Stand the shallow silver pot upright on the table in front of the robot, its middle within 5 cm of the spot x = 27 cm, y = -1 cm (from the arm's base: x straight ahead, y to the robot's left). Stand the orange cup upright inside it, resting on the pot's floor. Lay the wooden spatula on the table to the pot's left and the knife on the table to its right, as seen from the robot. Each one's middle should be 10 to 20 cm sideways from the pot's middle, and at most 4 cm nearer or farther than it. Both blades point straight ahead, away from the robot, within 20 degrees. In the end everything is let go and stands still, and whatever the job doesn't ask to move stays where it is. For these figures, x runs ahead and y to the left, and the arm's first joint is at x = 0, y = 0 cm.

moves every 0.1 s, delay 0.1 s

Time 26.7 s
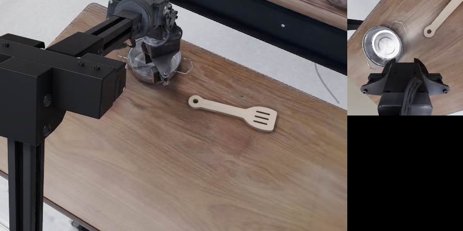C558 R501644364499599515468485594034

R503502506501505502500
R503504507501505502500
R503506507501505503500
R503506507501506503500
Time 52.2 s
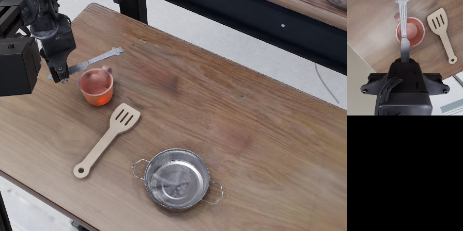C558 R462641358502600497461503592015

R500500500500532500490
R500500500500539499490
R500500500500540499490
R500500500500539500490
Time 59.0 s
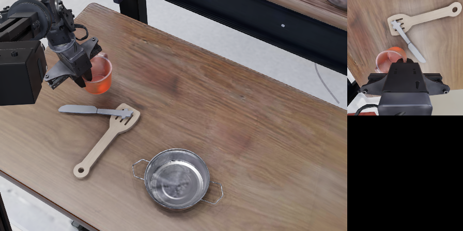C558 R468643352510599507573488568008

R524497473
R521496477
R521497477
R523497474
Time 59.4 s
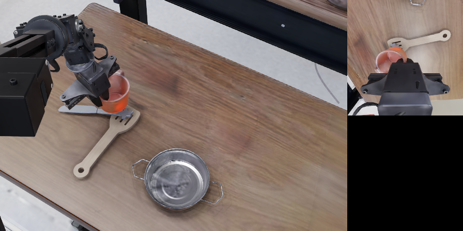C558 R477641341509599506572489568008

R524497473
R524496474
R524497472500501500494
R524497473
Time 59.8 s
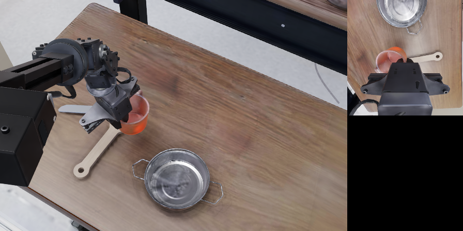C558 R485640331509599505572490569007

R524498473
R524499472
R524500472
R524504473500503500494
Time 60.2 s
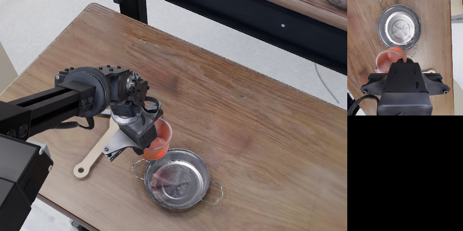C558 R493639320509599505571490569007

R523507474500503500494
R517508479499503501494
R510513488
R505518495
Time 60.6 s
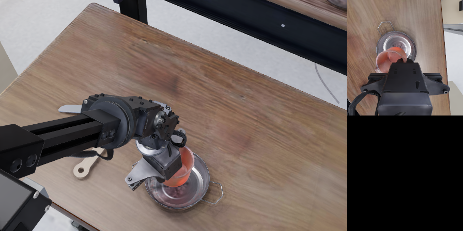C558 R501641312508600505573490568007

R502519495
R500513495
R500510497
R500510499
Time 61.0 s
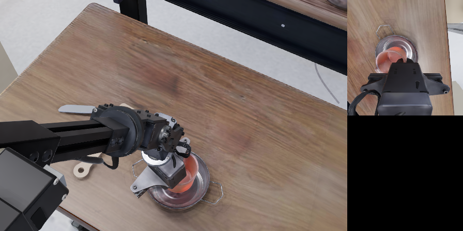C558 R502646311509599507573489567007

R499512497
R499511498
R500508498
R500508498
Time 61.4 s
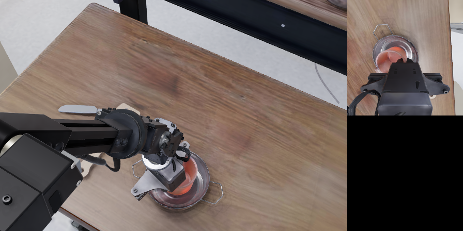C558 R502649311508599507573489567007

R500509498
R500509497
R500506498499500500516
R500503498499500500516
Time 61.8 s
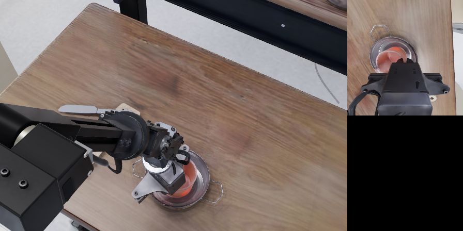C558 R502651311508599507573489567009

R500503498499500499511
R500503498
R499502498
R499502499
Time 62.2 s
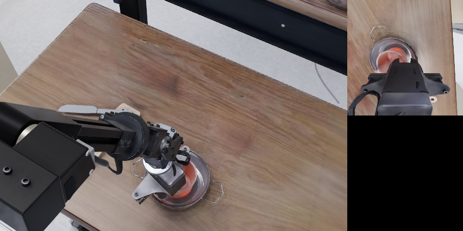C558 R502651311508599507573489567021

hold
hold
hold
hold
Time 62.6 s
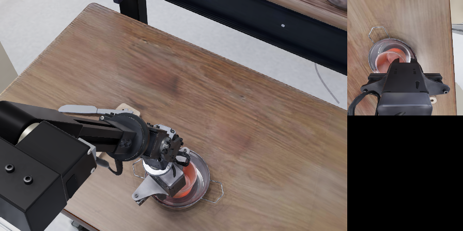C558 R502652311509599506573489567021

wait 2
R499490500
R497480500
R494477500500498501500
R494473505502497500500
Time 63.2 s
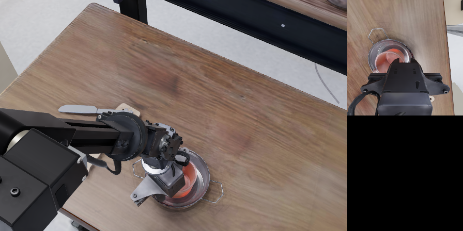C558 R501649309508600504574491567021

R485482515500493500519
R477490525499488499519
R479495521499489499511
R478500521498489500500
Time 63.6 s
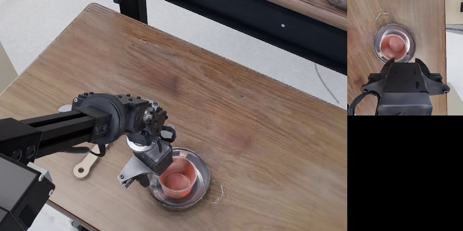C558 R496642315508600505567491573039

R476502524497488500500
R475503525497488499500
R474504524496487499500
R473505526496486500500
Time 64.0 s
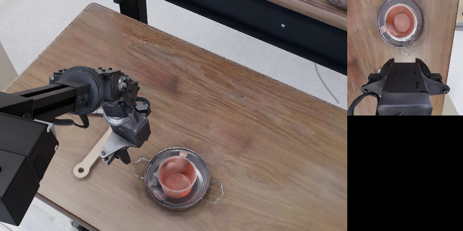C558 R489643324509600503556493582040

R475505524497487500500
R474506523497487500500
R473506524496486500500
R473505523496486500500
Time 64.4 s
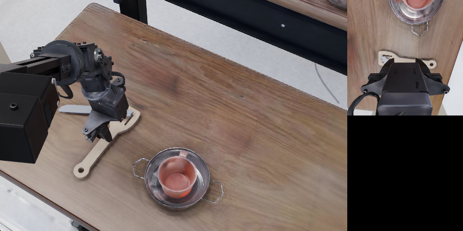C558 R480644336509600500541496591040

R476505521497488500500
R478506518497489501500
R481505516498491501500
R485504513498493501500
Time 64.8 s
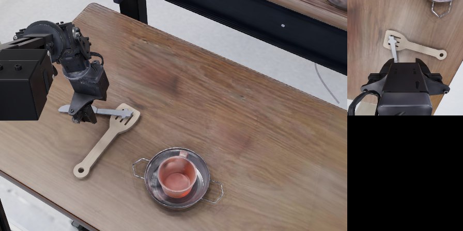C558 R474646343510600498528499596040

R488502508498494500500
R490503506499495500500
R491503506499496501500
R492503506499497501500
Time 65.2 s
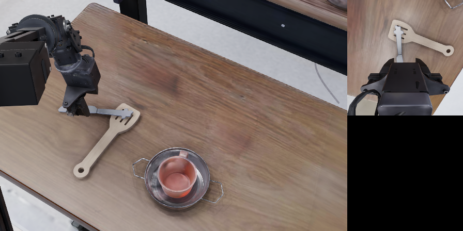C558 R471648347510599497522500598040

R492503505499497501500
R492503504499497501500
R492502505499497501500
R493502504
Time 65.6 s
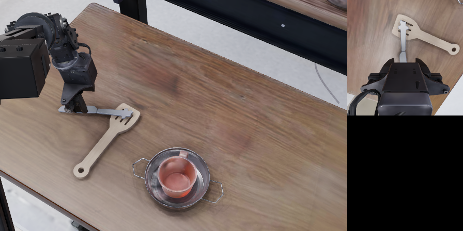C558 R470649350510599497518501598040

R494501502
R495500500
R496499499
R496499500
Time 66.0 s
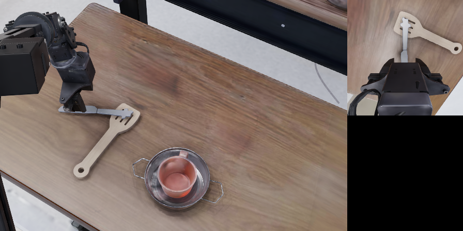C558 R469650350510599497517502598040

R498499500
hold
hold
hold
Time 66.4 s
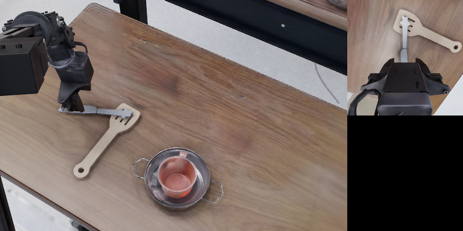C558 R468649350510599496517502599040

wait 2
R503507500
R507515500500500499500
R507518499
R507519498500501499500
R505515499
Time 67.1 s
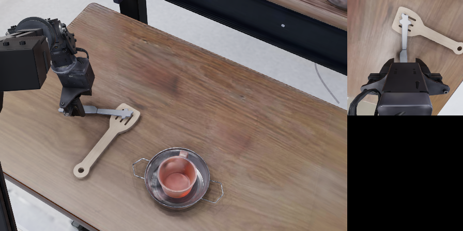C558 R468654350509600496516503599040

R504512499
R504509499
R505507499
R505504499500500499461
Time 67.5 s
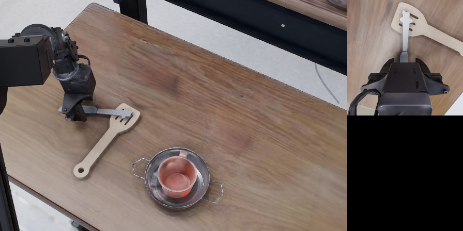C558 R468657351509600496516503599040

R505503499500501499461
R504502500501501499475
R504501500501500499487
R505502499500500499487
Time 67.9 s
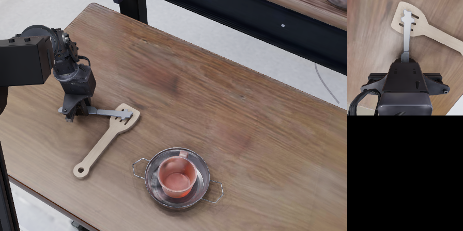C558 R468658351509600496516502599015

R505502499500500499487
R504492499
R503482499
R502471500
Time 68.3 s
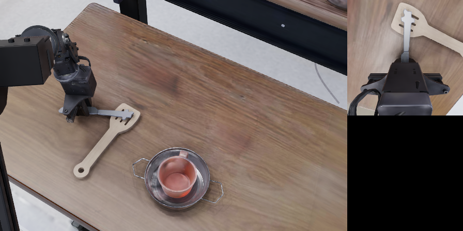C558 R468658350509599496515503599015

R502463501
R501463503
R501468503
R500481503
